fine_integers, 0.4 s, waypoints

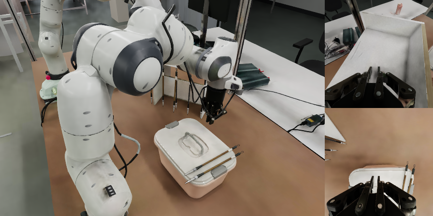R 510 -375 228, -8 -5 -100, 12 -99 4, 16. L 630 93 333, 42 -30 -86, -56 -83 1, 23. Camera -12 -938 878, 36 70 -62, 89 -46 -1
50962,-37520,22786,30901,1879,-1244,1582,62963,9266,33321,27511,-8439,7635,2299

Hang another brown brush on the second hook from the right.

51322,-49495,21593,30023,1141,-8381,1604,63221,9580,30348,27649,-8538,7379,2321
